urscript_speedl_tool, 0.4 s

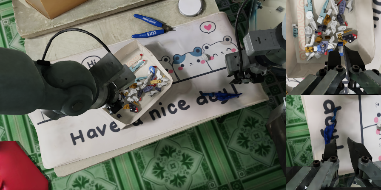R 227 889 321, -28 96 -1, -19 -4 98, 17. L -56 896 275, 25 94 23, 61 3 -79, 7. Camera 980, 0 95 30, 100 0 0

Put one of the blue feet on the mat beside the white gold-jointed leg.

speedl(in_tool([0.091, 0.066, 0.021, 0.11, -0.06, -0.12]), a=5) # right
rq_move(209) # right
speedl(in_tool([-0.096, -0.049, -0.038, 0.05, -0.01, -0.14]), a=5) # left
rq_move(255) # left
